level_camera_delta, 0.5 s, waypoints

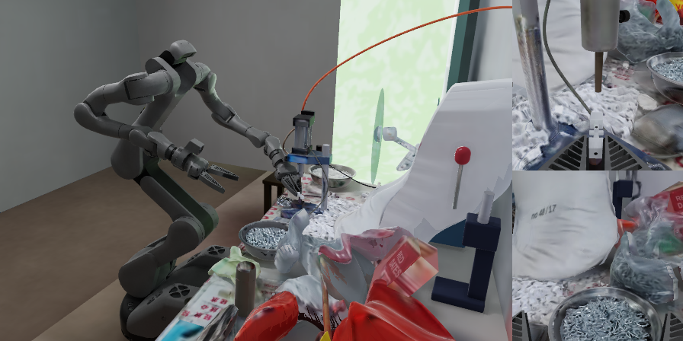R -100 639 1605, 87 37 -32, -35 1 -94, 119. L 182 784 1866, 32 37 -87, -94 0 -34, 12. Camera 877, 0 34 94, 100 0 0

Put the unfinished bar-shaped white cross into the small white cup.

L483473558512494507488
